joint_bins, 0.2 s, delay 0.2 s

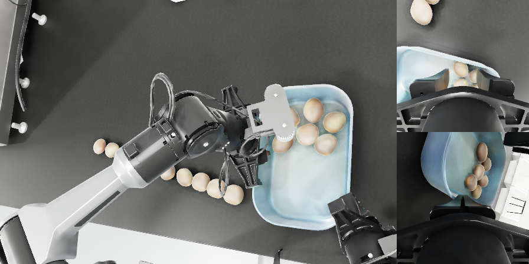R joints 64 79 -10 50 -35 66, 206 -106 70, 71 41 -57, 48 31 82, 0. L joints -44 111 -85 6 65 27, 299 44 89, 13 1 -99, 94 30 13, 47. Camera 172 -218 693, 19 53 -83, 12 -85 -52

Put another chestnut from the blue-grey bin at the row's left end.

128 128 128 128 128 128 0 126 131 124 128 129 125 141
